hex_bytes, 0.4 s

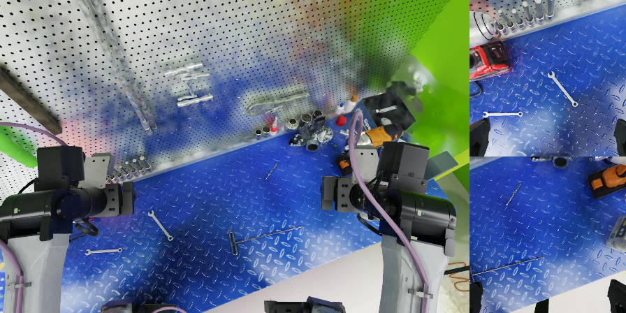R 249 573 201, -2 89 46, 100 2 -1, 90. L -277 609 192, 1 92 38, 100 -3 5, 90. Camera 892, 1 90 44, 100 -1 0

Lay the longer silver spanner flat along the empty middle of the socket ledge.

8008008008008008000006358C5A2D82D6B8613936
